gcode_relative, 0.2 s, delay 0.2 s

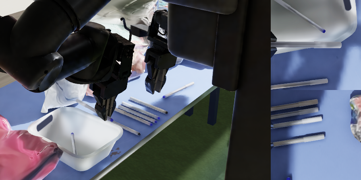R 157 -50 77, 8 19 -98, -16 -97 -20, 21. L 149 181 107, 17 1 -98, -11 -99 -3, 7. Camera -499 881 724, 53 -68 -50, -79 -62 0

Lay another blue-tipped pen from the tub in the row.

T1 G91 G1 X-0.2 Y-7.8 Z1.1 A-0.1 B0.5 C-2.6 S22.4
T2 G91 G1 X-1.7 Y-14.7 Z-6.8 A-1.1 B0.5 C1.3 S0.0
